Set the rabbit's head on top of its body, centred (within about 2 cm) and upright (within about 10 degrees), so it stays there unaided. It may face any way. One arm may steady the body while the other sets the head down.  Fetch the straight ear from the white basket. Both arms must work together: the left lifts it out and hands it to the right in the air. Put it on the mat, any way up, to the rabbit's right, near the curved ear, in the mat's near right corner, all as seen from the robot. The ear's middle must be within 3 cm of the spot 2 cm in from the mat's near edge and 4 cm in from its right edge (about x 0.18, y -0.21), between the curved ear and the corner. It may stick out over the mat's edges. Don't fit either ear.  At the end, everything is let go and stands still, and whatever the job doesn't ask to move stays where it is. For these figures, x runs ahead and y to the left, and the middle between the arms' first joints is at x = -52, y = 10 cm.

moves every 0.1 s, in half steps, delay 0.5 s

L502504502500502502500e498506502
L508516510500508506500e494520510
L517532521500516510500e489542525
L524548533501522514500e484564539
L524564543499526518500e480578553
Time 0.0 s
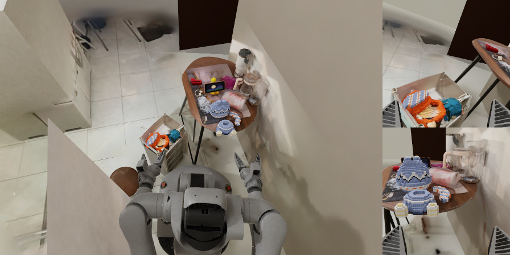C559 R583773372505537593600499495119e554731211 L452779375503541591594469511119e462731214

L518576551497528520500e477590569
L509582560495530522500e474594585
L495584566491528522500e473594599
L477582573489526523500e473590613
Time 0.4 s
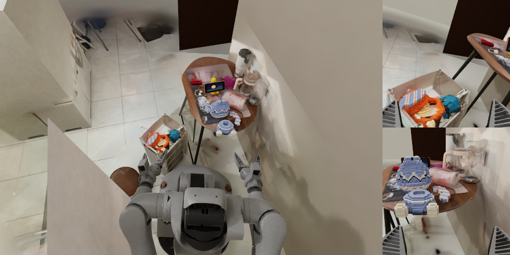C559 R583773372505537593600499495119e554731211 L454784378508541591596474504119e460736217

L462576578489522521500e472582621
L450564578487516517500e472568627
L441550577485512515500e474556629
L437534573484508511500e476544627
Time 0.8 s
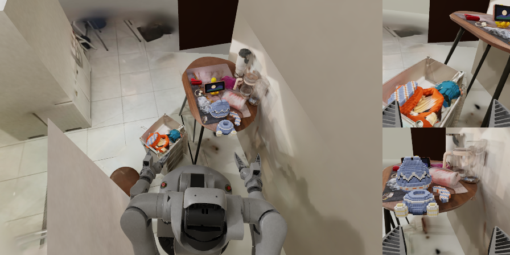C559 R583773372505537593600499495119e554731211 L457801386519547586598489484119e456752231

L439518569486504507500e479530619
L443506561488500503500e481520605
L454496550490498500500e484510587
L464492538494498500500e489504565
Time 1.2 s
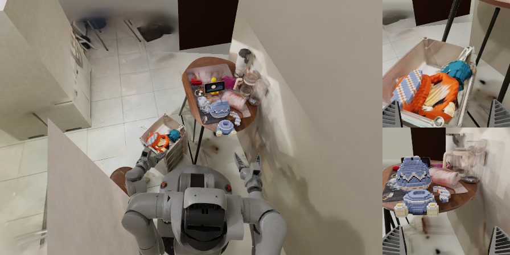C559 R583773372505537593600499495119e554731211 L448818399524560576595500470119e451767254

L477492523e494502538
L490496510e497500518
L496498504
hold
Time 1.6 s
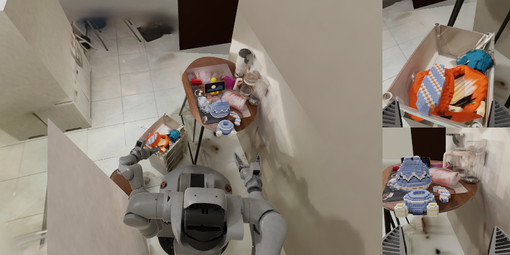C559 R583773372505537593600499495119e554731211 L437823410523569569595500468119e447773275

hold
hold
L505506520502508500460
L512512540506514498460
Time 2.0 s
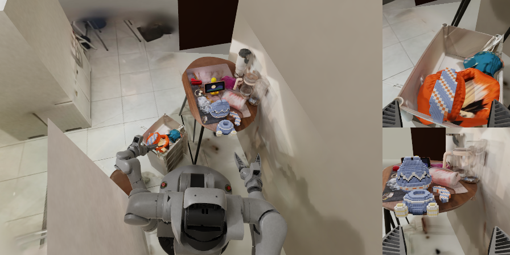C559 R583773372505537593600499495119e554731211 L433823413523570568595499468119e446773282

L516516549510516496471
L514520543510512498495e453490512
L514518535508510498500e448488508
L501522520502508500500
L501514516502506500500
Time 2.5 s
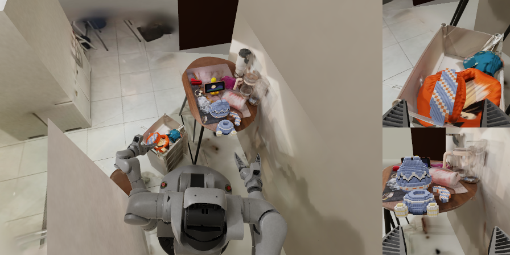C559 R583773372505537593600499495119e554731211 L434824416525569567594500465087e444773283

L507508516
L506512510e478494499
L506510508e476492497
L496516498
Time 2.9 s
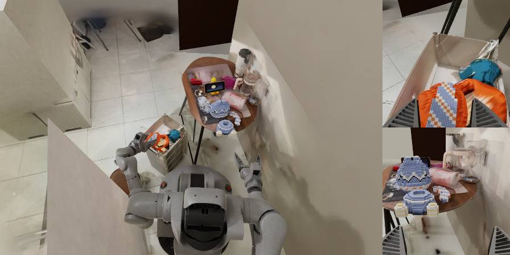C559 R583773372505537593600499495119e554731211 L437828424533565569590500457070e437772287

L500514500
L504512502
L504510504
L506506506e486496501
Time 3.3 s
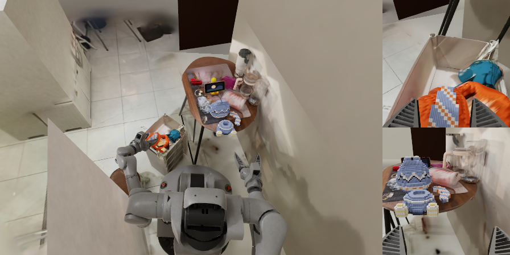C559 R583773372505537593600499495119e554731211 L438830427534564569589500455070e435771288

L506500506e486496499
L498504498
L498504496
L500502496
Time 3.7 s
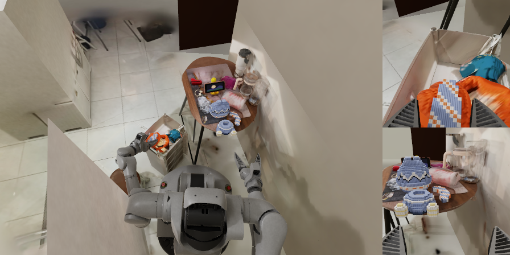C559 R583773372505537593600499495119e554731211 L437833426534565568590500456070e433770288

hold
hold
hold
hold
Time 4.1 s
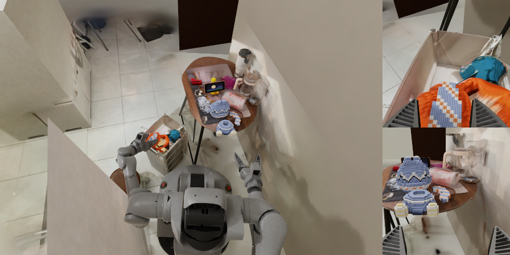C559 R583773372505537593600499495119e554731211 L438833428534564569589501455070e432770288

L500500500500500500460
L500500500500500500460
L500500500500500500460
L500500500500500500460
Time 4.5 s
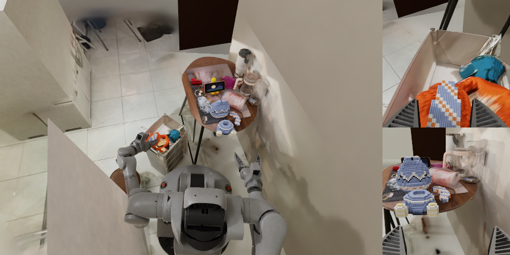C559 R583773372505537593600499495119e554731211 L438833427534564569589500455070e432770288

L500500500500500500460
L500500500500500500460
hold
hold
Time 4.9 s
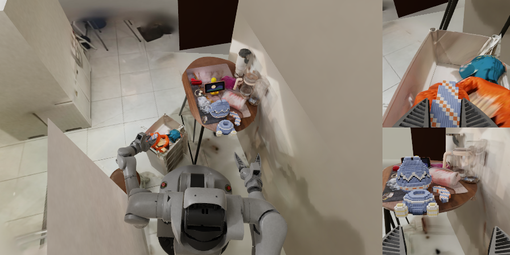C559 R583773372505537593600499495119e554731211 L438833427534564569589500455041e432770288

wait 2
R487498517502494506460 L500478506506496498490
R473498531505490512460 L500456510512492495490
R462496546507486516471 L507440512516488489490
R456494554509484518495 L511434514517486485490
R460492552509484516500 L511440514515488487490
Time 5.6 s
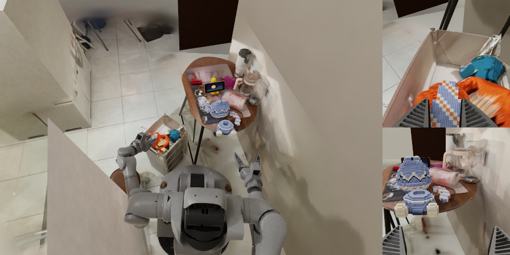C559 R583773372505537593600499495119e554732212 L438833427534564569590500455041e432770288

R458492554509484516500e528564551 L515446513513492483490
R455492558509484520500e531564557 L519444517513492479490
R460492550509484516500 L519450517511492481490
R460492550507486518500 L521448519511492477490
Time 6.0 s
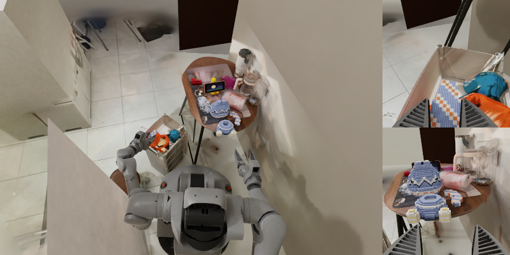C559 R577773378495534594600508503072e556740217 L437823430532556576592499461041e436771285

R452492552505484522500 L521444519511492473490
R462492544505488518500 L519454517509494480490
R462492544501488522500 L523450519509494478490
R448494546497486530500 L527438521511494469490e522502507
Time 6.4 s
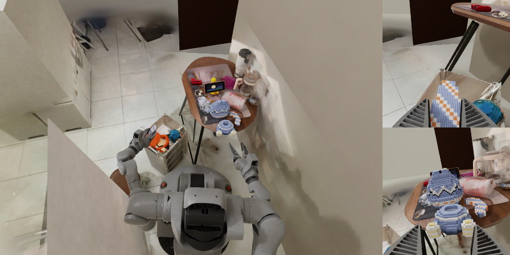C559 R568772388480527594597520515070e560753227 L440812432533545583594492467041e442773283

R467492534499490518500 L521456515507496480490e506500502
R467492530497492520500 L519464513503494480490
R454496534493490528500 L529452515505492470490
R448494536489488533500 L539446518504492464490
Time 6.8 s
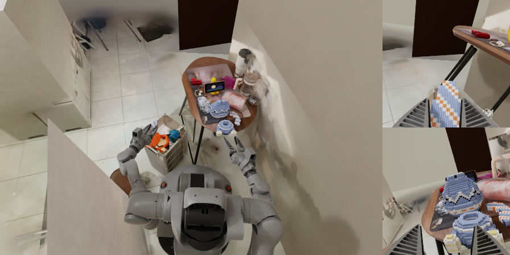C559 R559771397468521592591533524070e562761238 L443803435534534588594479472041e448774284

R450492534487488533500 L543450516500494464490e527500511
R453494532487492533500 L545454514496496464490e518500509
R453494528487492533500 L542464508494498466490
R455494524483492533500 L544466508492498464490
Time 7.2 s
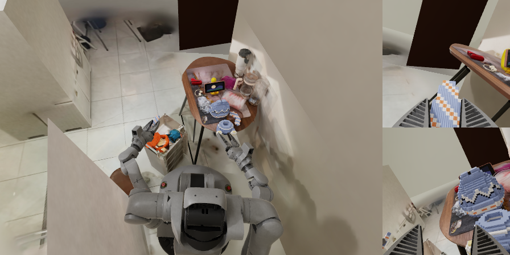C559 R551771403457517589582549530070e561767250 L447793438535524590590464474041e452774285

R455494524483492531500 L548466510492498464490
R453492522483492531500e492504552 L550468510490498464490e531496515
R455494520483492533500e498502544 L550472508490498464490e527496513
R461504518481492529500 L550482502488500466490
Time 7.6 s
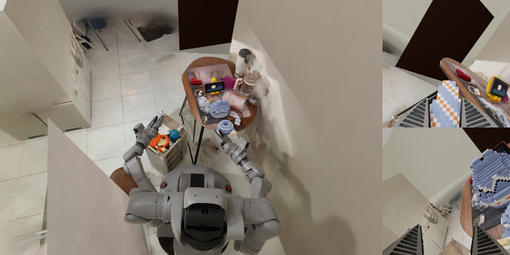C559 R540770409447514584566569530070e557771264 L456784441537515592579442479041e459774288

R459500518481492529500 L550480502486502467490
R453492518481492531500e478492549 L552478504486502467490
R451490518481492533500e488494539 L548482502486502467490
R457500518481492531500 L546490500486502467490
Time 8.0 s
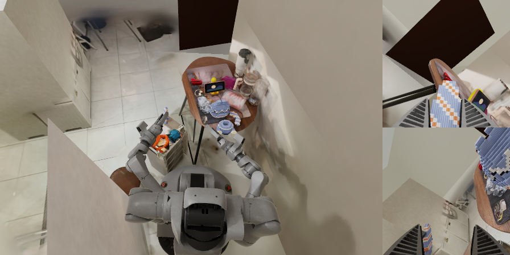C559 R531769413440511579546586524070e552771276 L465778442538512592562423485041e466773291

R461496516485494527500 L542494500487500471490e493502488
R472494511491496518500 L528498501491500482490e491502488
R476494509493496516500e516506497 L514504501491498486490
R478496507491496516500e528512491 L516498503491500484490
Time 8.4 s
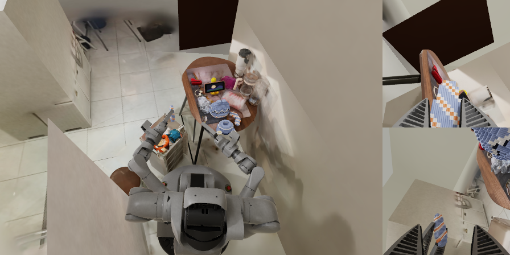C559 R522770416433508574525596512070e548770286 L474773443542511590541409492041e470773293

R488514507488498511500 L520492503493500484490
R488512505490498508500 L516492503495500488490e492502492
R488500505494498508500e524508491 L512496503498498490490e487504489
R488496507496498508500e533512486 L504504502496498492490
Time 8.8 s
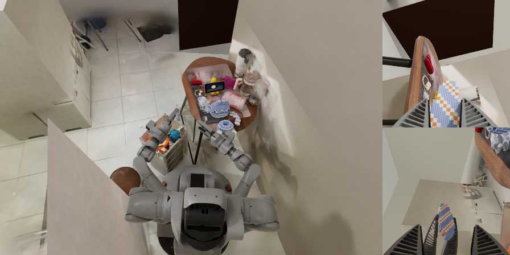C559 R515769418430503571508600504070e545768292 L482772442544510589524403499041e469773291

R496510504494498506500 L504504502496498492490
R494508502494498506500 L508498502496500492490e484504491
R490502504494498506500e526508489 L510494504498500490490e473504489
R492496504496500506500e535510482 L498508502496498494490
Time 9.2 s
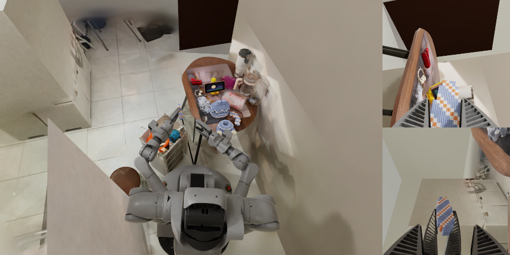C559 R512769419428501569500600498070e548770291 L487769443546509588514401503041e469773291

R504510502 L496506500
R504508498 Le488502495
Le488502495
L494504502
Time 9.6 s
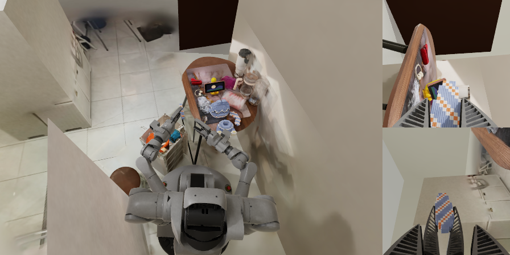C559 R510769420427499568494600495070e552771290 L489769443547508588509400505041e468773290

L496502502
hold
hold
hold
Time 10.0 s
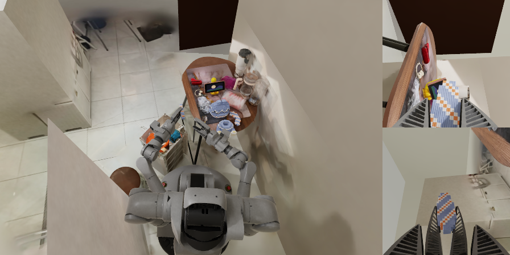C559 R510769421427499568493600494070e555772288 L489769443547509588507400506041e466774289

hold
hold
hold
R487500513502500500500
R473500523504500500500
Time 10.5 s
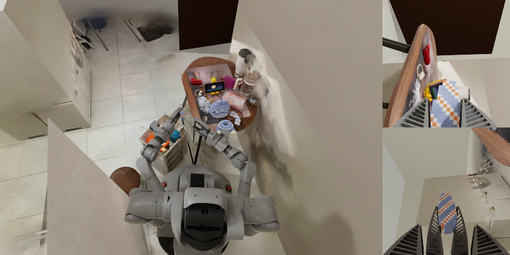C559 R510769420427499568493600493070e555772288 L488769443546509588507400507041e465774288

R460496538506500502500e503498520
R454492546508502502500e503498524
R474500535506502500500
R477496529
R473498529504500500500
R473494529506502502500
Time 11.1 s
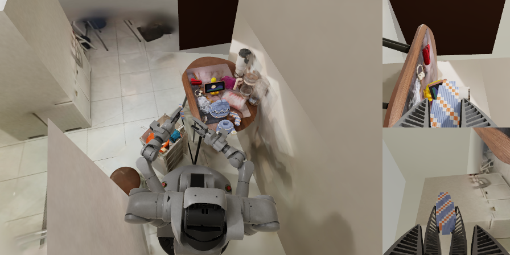C559 R505770423427498568492600495070e555772289 L488769443546509588507400507041e465774288

R479494525
R483496519e509500512
R487494515504500500500e512502509
R497498514
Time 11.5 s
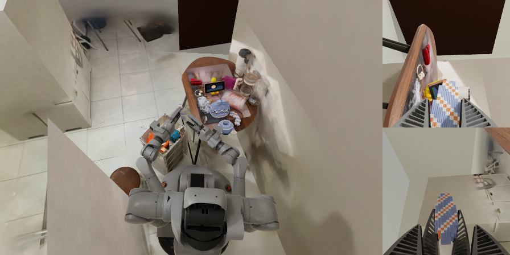C559 R498770429427495568492600498070e554771292 L488769443546509588507400507041e465774288

R493498512
R491498512
R490496510
R492496510
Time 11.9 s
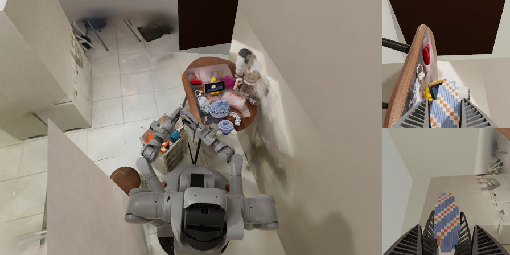C559 R494769433428493568490600500070e554771295 L488769443546509588507400507041e465774288

R492496510502500500500
R496496508e508502504
R498496504e510502502
R504498504
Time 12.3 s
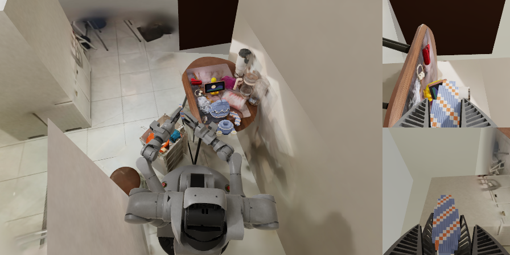C559 R492769434428493569491600501070e554771296 L488769443546509588507400507041e465774288

R500496504
R500494502
hold
hold
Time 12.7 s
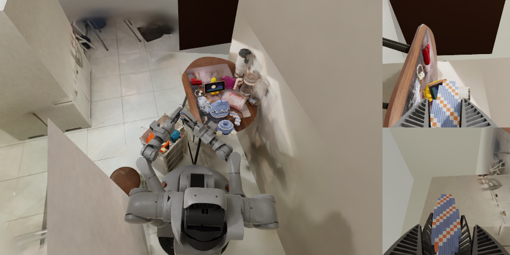C559 R491769435427492568491600502070e555771297 L488769443546509588507400507041e465774288

hold
R500498502502500500460
R500500500502500500460
R500504500500500500460
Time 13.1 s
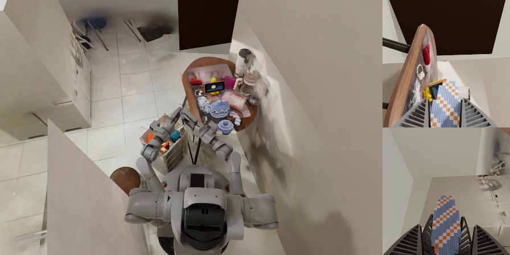C559 R491769436428492568491600502070e555771297 L488769443546509588507400507041e465774288

R500502500500500500461
R500502500500500500461
R500502500500500500461
hold
hold
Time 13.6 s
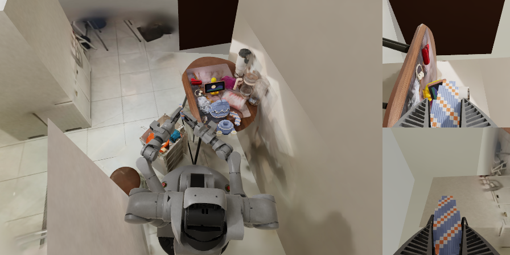C559 R491769436428491568491600503040e555771297 L489769443546509588506400506041e465774288

hold
hold
L500500500500500500535
L500500500500500500535
L500500500500500500532
L500500500500500500508
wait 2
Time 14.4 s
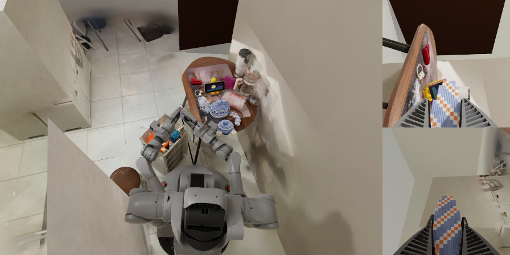C559 R491769436428491568491600503040e555771297 L489769443546509588506400507042e465774288

hold
hold
hold
hold
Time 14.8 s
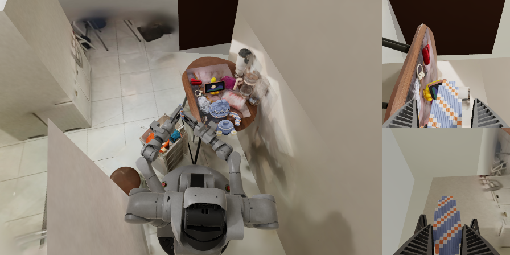C559 R491769436428491568491600503040e556771297 L489769443546509588506400507074e464774288

R517500483500504494490 L491498484
R537500468500506490490 L482496467
R554506457499508486490 L478496457502500506500e462502450
R558506451501510482490 L478500455505498512500e447500440
R558506447501510482490 L466506454505496514500
R538510466500506490490 L479506471502498508500
R543510474503506486490 L483506481505498514500e458496468
R559506471507510476490 L481504481507496524500e448492460
R551506476505508480490 L477510483505496520500
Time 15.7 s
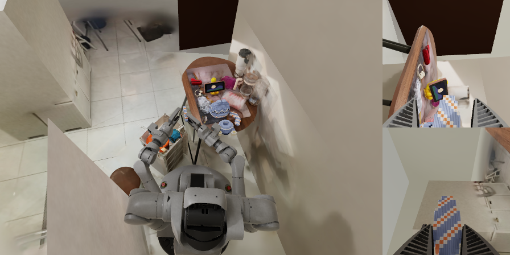C559 R499768430430497572499600504040e557772290 L485768437545509589509401505074e461774282

R551506480509508478490 L479508483507496520500
R561508483513510471490 L477506483509496526500
R565504485515510469490 L483504485507496522500e467490469
R565506487517510469490 L487504489505498516500e469490475
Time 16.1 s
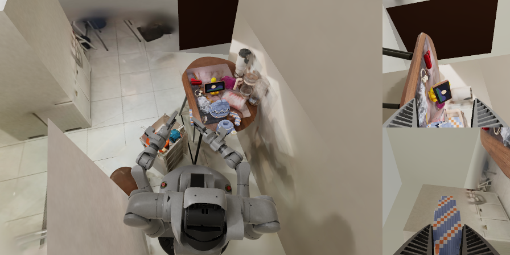C559 R508768424434502575511599507040e560773280 L481769432543510590518402502074e454773274

R565504487517510469490 L492504492502498508500
R563504487515510467490 L498500496
R566504489515508467490
R568504489515508467490 Le488498499
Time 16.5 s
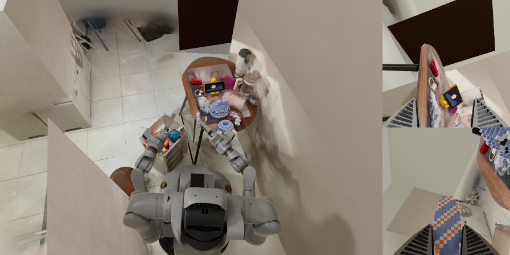C559 R519769421440508580530595513040e565773273 L476771429538512592534406498074e449772268

R570506491513510467490 Le486498499
R570504493511508467490
R572506495509508468490
R574506497508508466490
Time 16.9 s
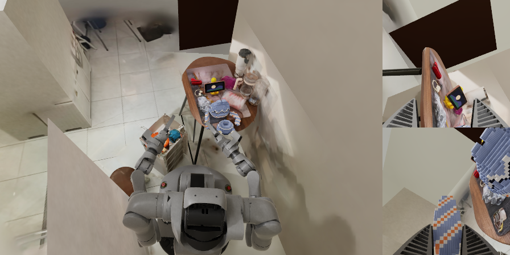C559 R532769419448511585552583521040e572773266 L475771427536512592539408497074e446771265

R546504498505504478490
R546504500501504480490
R564506503501506474490
R552508502501504478490
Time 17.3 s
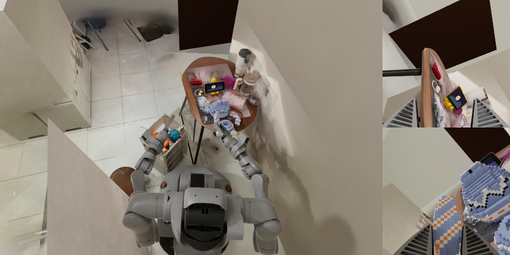C559 R547770419457514589571566524040e579771261 L475771427536512593539408497074e445770265

R550510504497504478490
R564510507497504474490
R558506507497504476490
R556506509495504476490e525496521
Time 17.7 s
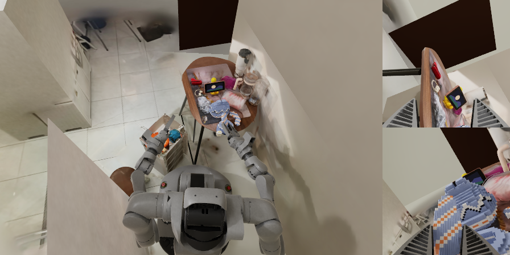C559 R559770419463518591583551523040e586770260 L475771427536512592539408497074e444770265

R567506513495504472490e529496529
R561502513495504476490
R559506519493504478490
R565512525493504476490
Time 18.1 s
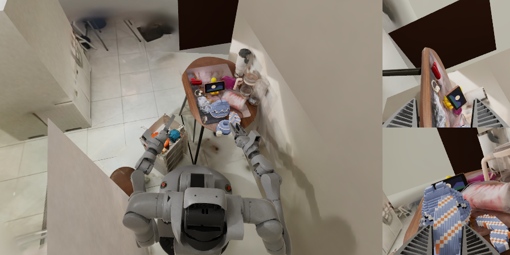C559 R571772420470525592591537520040e593768261 L475771427536512592539408497074e444770265

R565512527493504476490
R554520538491502480490
R546526548489502482490
R545528554487502485490
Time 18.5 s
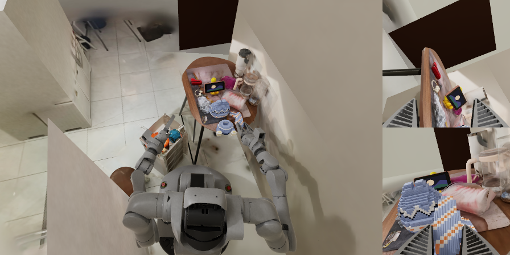C559 R582773423477533592596522516040e598767266 L475771427536512592538408497074e444770265

R530512535494502490490
R524512539494502492490
R516532551488500495490
R525528561488500495490
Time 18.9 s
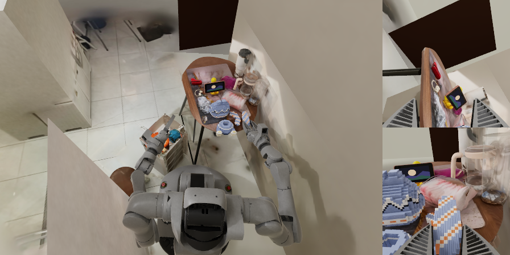C559 R593778429484541590599508514040e605765275 L475771427536512592538408497074e444770265

R520510543494500496490
R514512533496502496490
R507526528496500496490
R509524526496500498490
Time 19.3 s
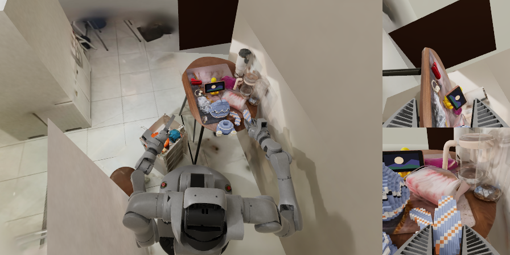C559 R598784438487549586599503513040e609763286 L475771427536512592538408497074e444770265

R507516522
R505510516 Le490498500
R502510510 Le490498500
R500512508
